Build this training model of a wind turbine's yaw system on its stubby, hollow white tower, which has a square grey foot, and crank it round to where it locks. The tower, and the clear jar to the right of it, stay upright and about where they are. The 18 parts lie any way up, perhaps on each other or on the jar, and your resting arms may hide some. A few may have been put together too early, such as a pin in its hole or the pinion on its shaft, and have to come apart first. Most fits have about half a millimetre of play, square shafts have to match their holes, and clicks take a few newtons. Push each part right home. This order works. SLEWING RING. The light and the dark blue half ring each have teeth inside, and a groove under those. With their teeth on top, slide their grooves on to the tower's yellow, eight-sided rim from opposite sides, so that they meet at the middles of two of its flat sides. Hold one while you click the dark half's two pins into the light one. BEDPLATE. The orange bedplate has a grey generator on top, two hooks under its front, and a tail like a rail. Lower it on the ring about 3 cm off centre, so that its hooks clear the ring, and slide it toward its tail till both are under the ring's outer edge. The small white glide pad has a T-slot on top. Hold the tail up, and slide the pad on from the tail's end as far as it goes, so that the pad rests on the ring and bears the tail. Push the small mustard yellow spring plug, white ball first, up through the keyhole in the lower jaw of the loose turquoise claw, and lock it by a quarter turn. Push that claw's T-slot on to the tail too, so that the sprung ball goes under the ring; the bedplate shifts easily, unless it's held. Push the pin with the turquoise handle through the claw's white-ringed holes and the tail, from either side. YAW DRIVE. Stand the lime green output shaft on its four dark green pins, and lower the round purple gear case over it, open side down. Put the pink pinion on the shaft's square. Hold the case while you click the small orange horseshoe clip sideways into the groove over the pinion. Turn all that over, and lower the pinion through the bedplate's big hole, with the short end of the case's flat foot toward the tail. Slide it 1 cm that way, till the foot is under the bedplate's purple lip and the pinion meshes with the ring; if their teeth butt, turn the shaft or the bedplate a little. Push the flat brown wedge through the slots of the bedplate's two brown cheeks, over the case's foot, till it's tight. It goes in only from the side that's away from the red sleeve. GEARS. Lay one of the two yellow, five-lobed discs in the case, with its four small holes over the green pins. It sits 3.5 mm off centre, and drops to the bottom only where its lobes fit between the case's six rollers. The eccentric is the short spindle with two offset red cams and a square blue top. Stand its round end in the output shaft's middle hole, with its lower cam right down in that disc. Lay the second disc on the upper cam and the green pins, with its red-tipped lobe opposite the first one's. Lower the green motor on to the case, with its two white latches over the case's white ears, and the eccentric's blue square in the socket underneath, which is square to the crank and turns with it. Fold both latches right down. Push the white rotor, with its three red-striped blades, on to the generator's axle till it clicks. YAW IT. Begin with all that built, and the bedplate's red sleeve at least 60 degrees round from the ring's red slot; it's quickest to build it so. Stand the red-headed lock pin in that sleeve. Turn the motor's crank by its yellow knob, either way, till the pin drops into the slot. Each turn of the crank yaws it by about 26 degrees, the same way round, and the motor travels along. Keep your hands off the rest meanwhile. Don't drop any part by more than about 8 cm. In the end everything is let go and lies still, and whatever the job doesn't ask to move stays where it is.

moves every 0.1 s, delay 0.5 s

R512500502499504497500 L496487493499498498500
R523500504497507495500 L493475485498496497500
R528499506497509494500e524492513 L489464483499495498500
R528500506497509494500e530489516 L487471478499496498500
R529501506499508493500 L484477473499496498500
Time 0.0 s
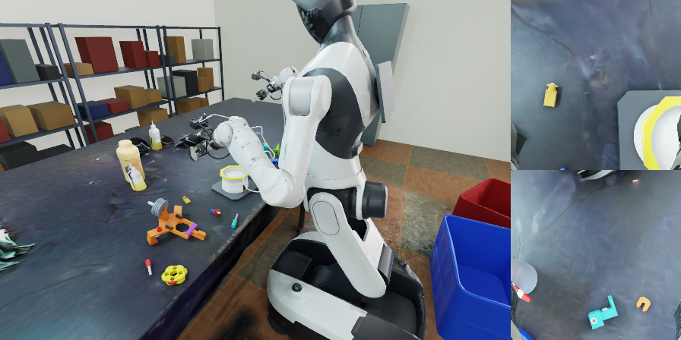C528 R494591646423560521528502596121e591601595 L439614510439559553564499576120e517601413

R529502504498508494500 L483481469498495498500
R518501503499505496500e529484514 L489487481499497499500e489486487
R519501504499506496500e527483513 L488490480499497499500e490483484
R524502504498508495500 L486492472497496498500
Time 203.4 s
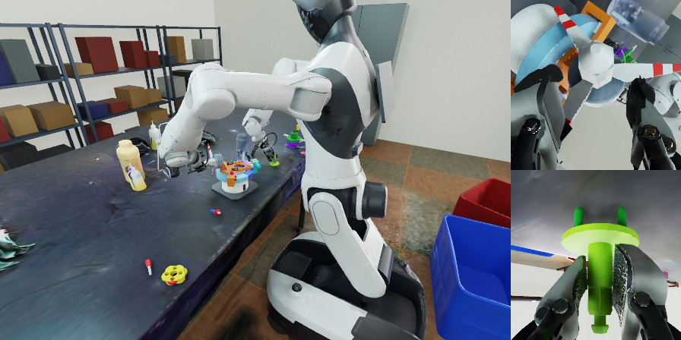C528 R526661580550586511475502597019e536540582 L442625506522558578473427562045e470532420

R500500500500500500512
hold
hold
hold
hold
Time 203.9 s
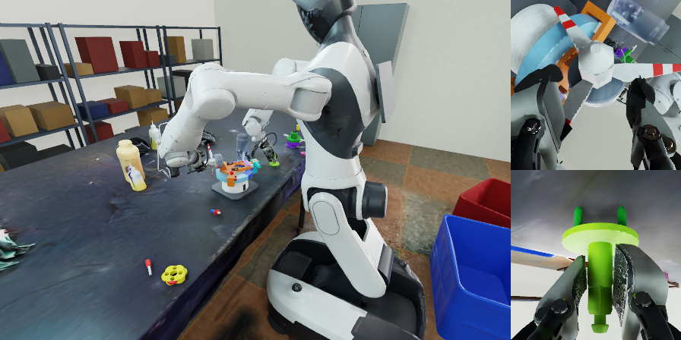C528 R526661580550586511476502597024e536541582 L442625506522558578473427562045e470532420

R497494499
R493488499
R486477498
R481469496
R485479497
R493492499e502496503
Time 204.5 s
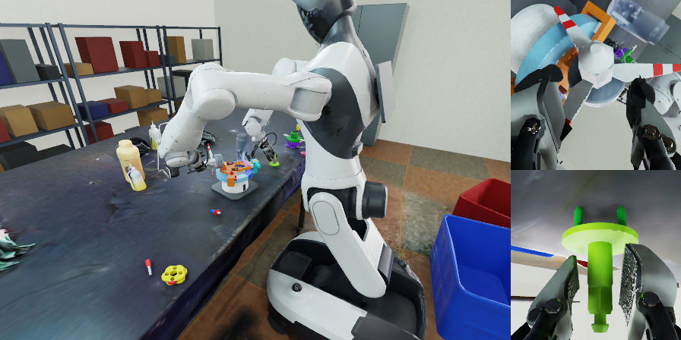C528 R526661580550586511476502597031e536540582 L442625506522558578473427562046e470532420

Re502500504
hold
hold
hold
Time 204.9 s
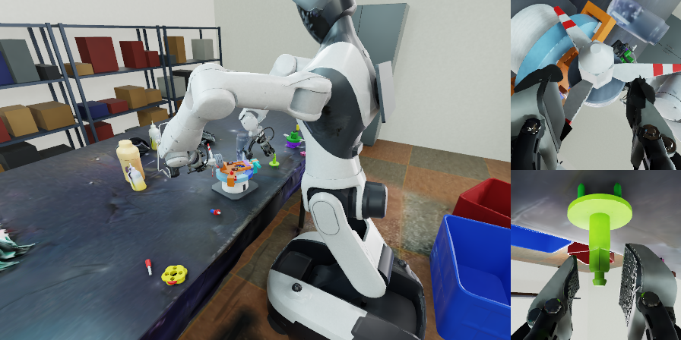C528 R523654579551586511476502597031e536536582 L442625506522558578473427562046e470532420

R498478502498495503540
R496455505496489506540
R496444517496486508531
R502446525496486507512e536450523
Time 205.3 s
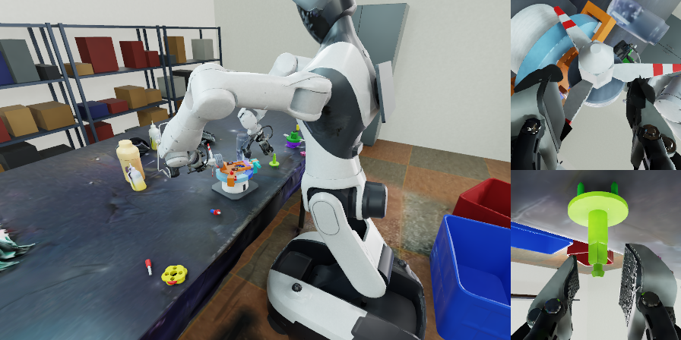C528 R521651579550586511476502597031e537534582 L442625506522558578473427562046e470532420

R511453534497486507500e543458529
R516460538496486507500
R518472536497489506500
R517480533499491505500
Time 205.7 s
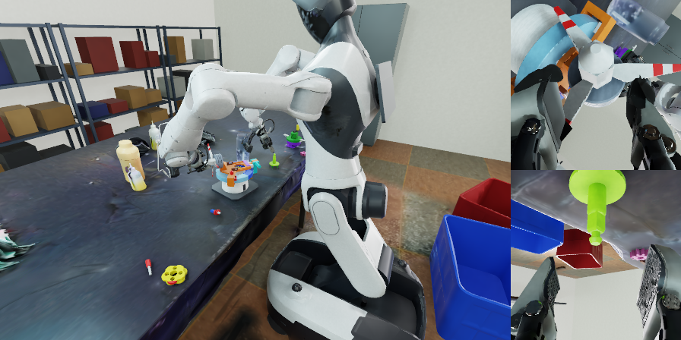C528 R521641581545589512466505594066e541525585 L442625506522558578473427562046e470532420

R517485530499491504500
R510490519499495503500e525494514
R511493520499495503500e527498516
R514494526499492504500
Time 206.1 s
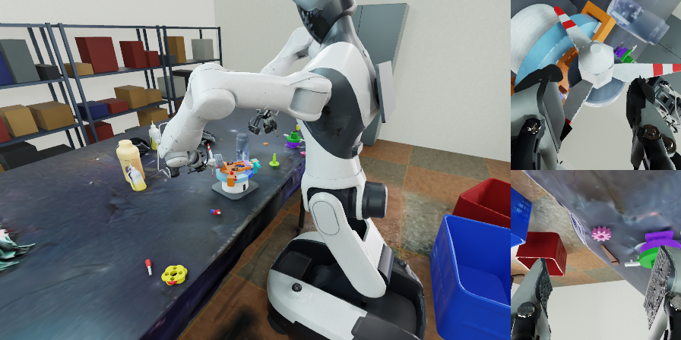C528 R525626592535592515448506585074e555510593 L442625506522558578473427562046e470532420

R518493531499492504500
R512495520499495503500
R512498520499497502500
R515499526499496502500
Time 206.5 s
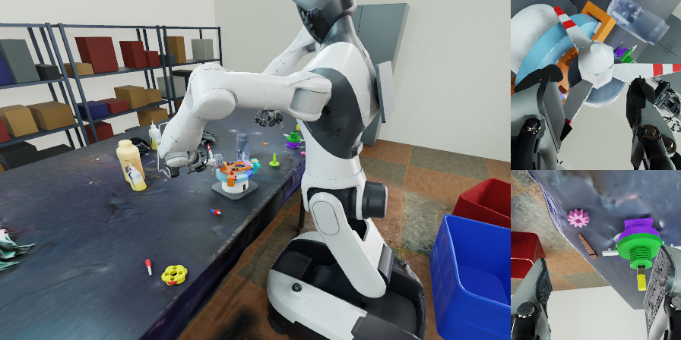C528 R531619605528594518437504578074e569504600 L442625506522558578473427562046e470532420

R519499532500496502500
R512499520e524506511
R512502519e521509511
R515505525
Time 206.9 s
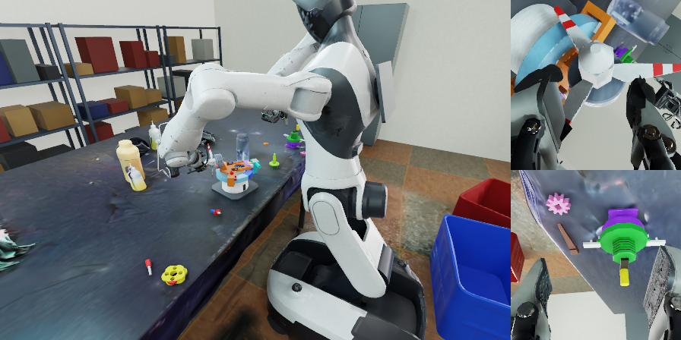C528 R537618615522596519429502571074e580503605 L442625506522558578473427562046e470532420

R519506531
R512503520
R512506520
R514510525
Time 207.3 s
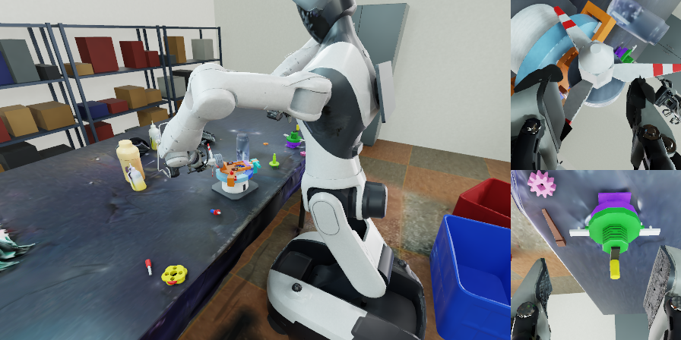C528 R543618625520596520426501567074e589505609 L442625506522558578473427562046e470532420

R519513530
R512509518
R512513517
R513519521
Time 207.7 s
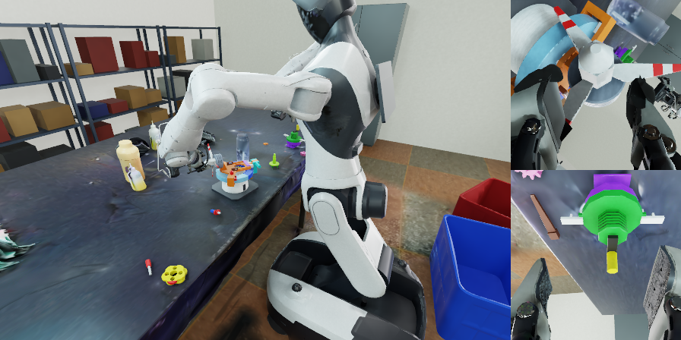C528 R549620634519596520426501567074e595508612 L442625506522558578473427562046e470532420

R517522523
R512516515
R508515509
R505517506
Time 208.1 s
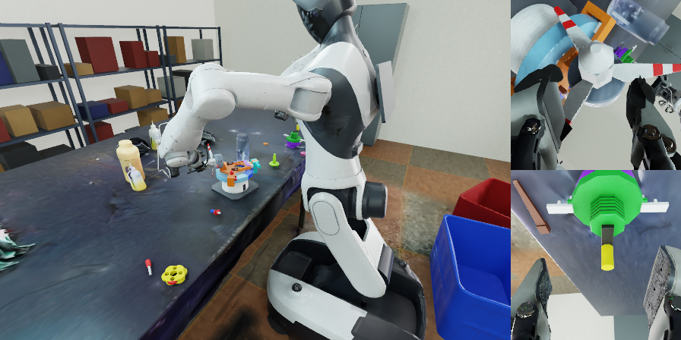C528 R554624643519596520426501567074e600512615 L442625506522558578473427562046e470532420

R505517506
R504513505
R503510504
R501508503
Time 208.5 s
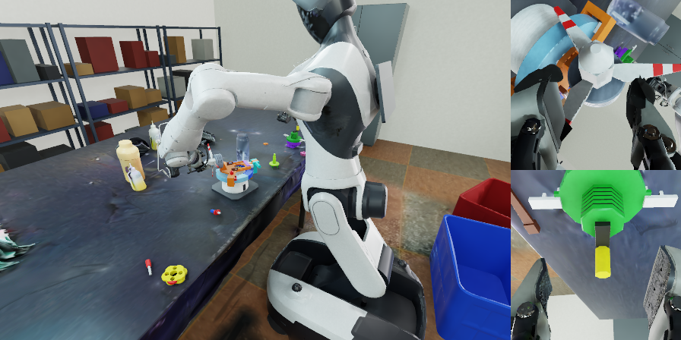C528 R559631650519596520426501567074e601518617 L442625506522558578473427562046e470532420

R501508503e494500500
R501507503e493500500
R503506504
R502507504
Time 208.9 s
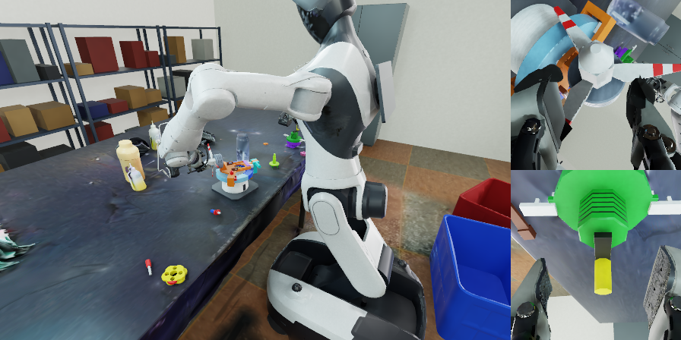C528 R561636652519596520426501567074e601521619 L442625506522558578473427562046e470532420

R501504503
hold
hold
hold
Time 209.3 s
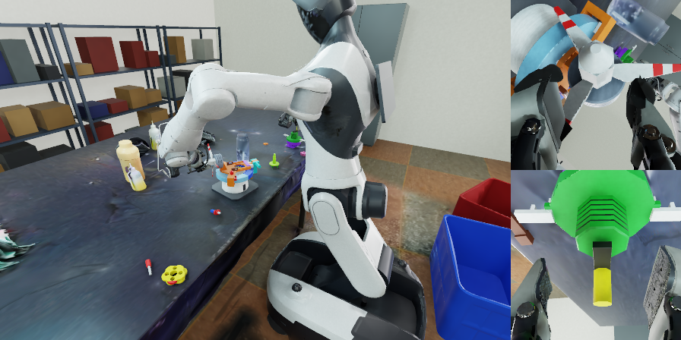C528 R562640653519596519426501567074e599522619 L442625506522558578473427562046e470532420

hold
hold
hold
R501506501
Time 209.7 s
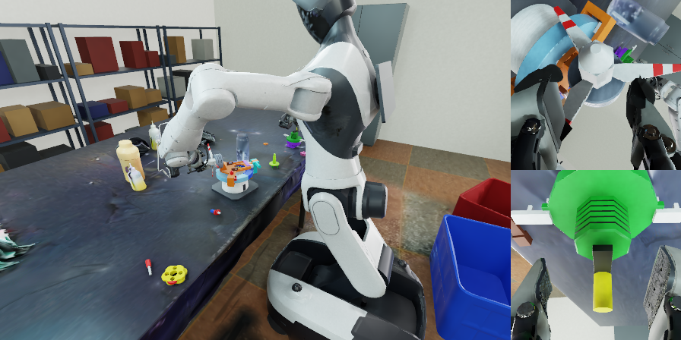C528 R562641654519596519426501567074e598523619 L442625506522558578473427562046e470532420

R502512502
R504516502
R504515502
R504513502
R503511502
R503510501
R502508501
R502506500
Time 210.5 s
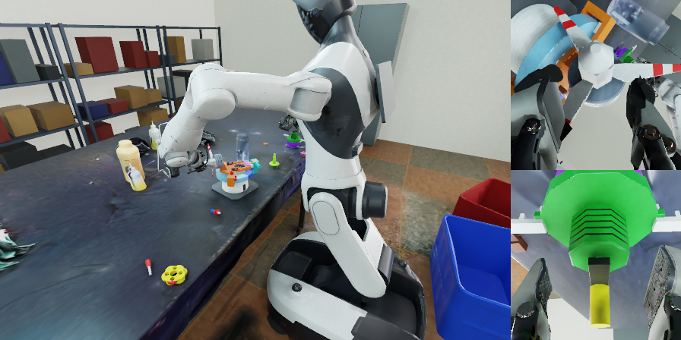C528 R562645655519596520426501567074e597525620 L442625506522558578473427562046e470532420

R501505501
R501506501
R501505501
R501503500
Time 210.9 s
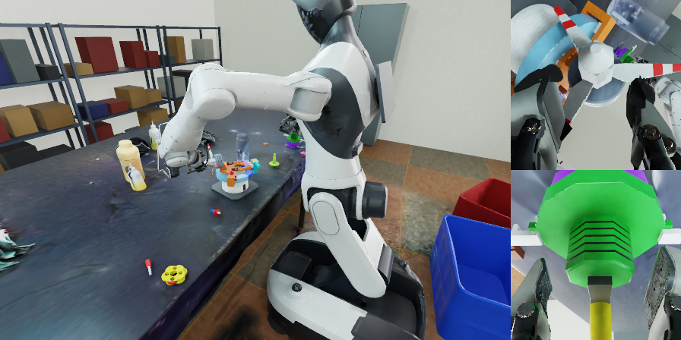C528 R564649656519596520426501567074e596528620 L442625506522558578473427562046e470532420

R500501500500500501460
R500501500500500501460
R500500500500500500460
R500500500500500500460
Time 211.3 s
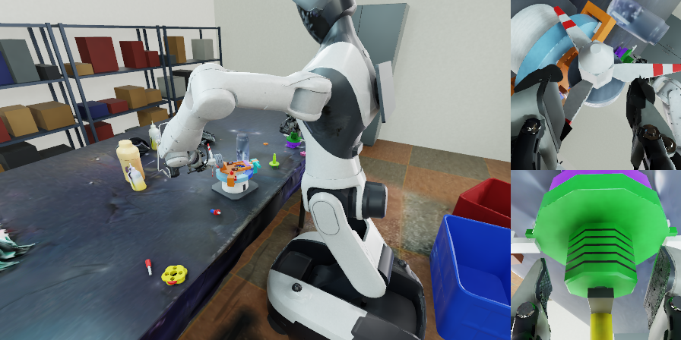C528 R564652656519596519426501568074e595529621 L442625506522558578473427562046e470532420

R500500500500500500460
R500500500500500500460
hold
hold
